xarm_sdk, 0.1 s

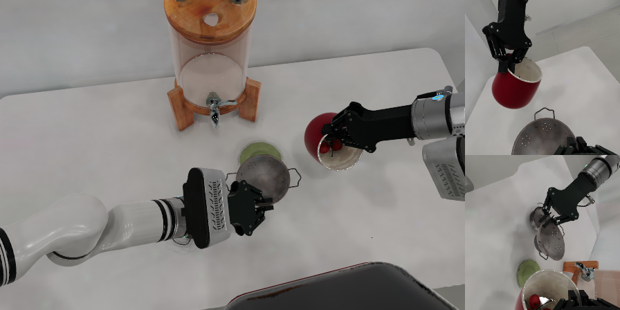R 369 -174 228, 39 64 -67, 51 46 73, 7. L 298 -52 143, 12 -80 -58, -93 10 -34, 6. Camera 111 50 772, 42 -10 -90, -22 -97 0
right.set_servo_cartesian([369.3, -173.9, 228.3, 132.3, -8.4, 141.2])
right.set_gripper_position(102)
left.set_servo_cartesian([298.1, -52.5, 143.3, -149.8, -47.6, -119.5])
left.set_gripper_position(89)

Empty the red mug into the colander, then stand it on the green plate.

right.set_servo_cartesian([380.6, -145.5, 243.2, 133.6, 0.6, 153.0])
right.set_gripper_position(0)
left.set_servo_cartesian([298.1, -52.3, 143.3, -149.7, -47.6, -119.6])
left.set_gripper_position(0)
